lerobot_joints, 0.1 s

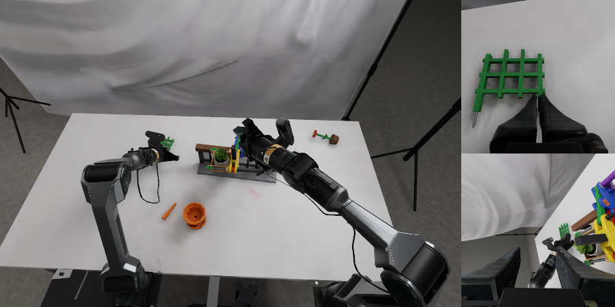R joints 26 85 -73 -10 17 94, 349 9 353, 71 59 -38, -21 -35 -91, 42. L joints 9 127 -68 71 -13 -56, 514 322 25, 68 -13 -72, -19 -98 -1, 5. Camera -98 10 910, 57 4 -82, 6 -100 0
{"right_j1.pos": 26.0, "right_j2.pos": 85.3, "right_j3.pos": -73.5, "right_j4.pos": -9.7, "right_j5.pos": 16.9, "right_j6.pos": 93.6, "right_grip.pos": 42, "left_j1.pos": 9.4, "left_j2.pos": 127.1, "left_j3.pos": -68.5, "left_j4.pos": 71.0, "left_j5.pos": -13.4, "left_j6.pos": -55.7, "left_grip.pos": 5}

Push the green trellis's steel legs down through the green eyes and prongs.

{"right_j1.pos": 26.3, "right_j2.pos": 85.3, "right_j3.pos": -73.7, "right_j4.pos": -10.2, "right_j5.pos": 16.8, "right_j6.pos": 93.6, "right_grip.pos": 41, "left_j1.pos": 8.4, "left_j2.pos": 115.3, "left_j3.pos": -62.3, "left_j4.pos": 65.8, "left_j5.pos": -13.8, "left_j6.pos": -43.8, "left_grip.pos": 0}
